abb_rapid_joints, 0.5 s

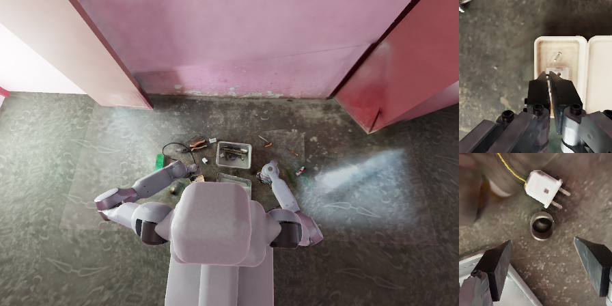R joints -69 57 6 99 107 -34 74, 282 -250 70, 0 0 -100, -50 -87 0, 59. L joints 48 -34 30 -100 -10 42 31, 289 213 83, 7 -20 -98, -94 -33 0, 4. Camera 40 -36 1433, 30 2 -95, 4 -100 -1
T_ROB_R: MoveAbsJ [-68.9,57.0,5.9,98.6,107.5,-34.1,74.4], vmax, fine, tool0;
T_ROB_R: g_MoveTo 58.7;
T_ROB_L: MoveAbsJ [48.3,-33.6,30.1,-100.1,-9.8,42.2,30.5], vmax, fine, tool0;
T_ROB_L: g_MoveTo 4.2;

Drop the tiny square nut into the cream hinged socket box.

T_ROB_R: g_MoveTo 57.6;
T_ROB_L: MoveAbsJ [46.0,-35.7,35.6,-97.9,-12.0,42.2,26.3], vmax, fine, tool0;
T_ROB_L: g_MoveTo 0.0;
